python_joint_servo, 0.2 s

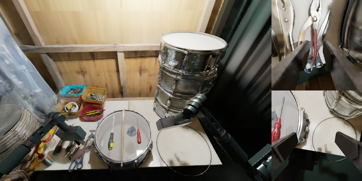R joints -60 74 54 -114 21 106 31, 500 -178 243, 39 8 -92, 22 -98 1, 78. L joints -101 -72 114 -95 -35 92 -21, 496 364 65, -3 -26 -97, -9 -96 26, 26. Torso joints 196. Base. Camera 106 0 834, 78 0 -63, -1 -100 0
right.servo_j([-1.053, 1.300, 0.937, -1.996, 0.366, 1.857, 0.547])
right.gripper.move(0.078)
left.servo_j([-1.756, -1.254, 1.993, -1.659, -0.614, 1.610, -0.362])
left.gripper.move(0.026)
torso.move(0.196)
base.move(0.000, 0.000, 0.000)

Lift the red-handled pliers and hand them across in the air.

right.servo_j([-1.053, 1.303, 0.935, -1.996, 0.360, 1.857, 0.547])
left.servo_j([-1.756, -1.254, 1.993, -1.655, -0.613, 1.601, -0.362])
left.gripper.move(0.025)
